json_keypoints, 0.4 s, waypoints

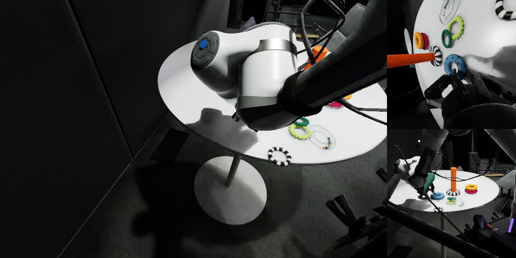R 591 154 26, 13 -67 -73, -14 72 -69, 38. Camera 265 536 423, 62 -29 -73, -42 -91 1
{"arm": {"points": [576.3, 234.9, 113.3, 595.3, 133.2, 45.8, 587.4, 174.8, 6.0]}}

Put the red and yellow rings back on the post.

{"arm": {"points": [567.8, 237.5, 164.4, 586.9, 136.6, 94.5, 579.2, 184.8, 52.5]}}
